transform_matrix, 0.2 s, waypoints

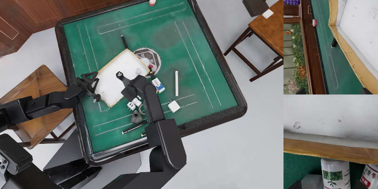R 432 -15 82, -16 25 -96, 98 -8 -18, 45. L 395 162 127, 95 0 -32, -32 -10 -94, 48. Camera 292 -211 926, 20 16 -97, 60 -80 -1
right matrix: 0.119 0.981 -0.156 0.432 0.965 -0.078 0.248 -0.015 0.232 -0.180 -0.956 0.082; gripper: 0.045
left matrix: 0.030 -0.315 0.949 0.395 -0.995 -0.097 -0.001 0.162 0.092 -0.944 -0.317 0.127; gripper: 0.048

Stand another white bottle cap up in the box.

right matrix: 0.126 0.980 -0.151 0.437 0.970 -0.090 0.227 -0.026 0.209 -0.175 -0.962 0.083; gripper: 0.046
left matrix: 0.030 -0.317 0.948 0.395 -0.995 -0.097 -0.001 0.162 0.093 -0.943 -0.319 0.126
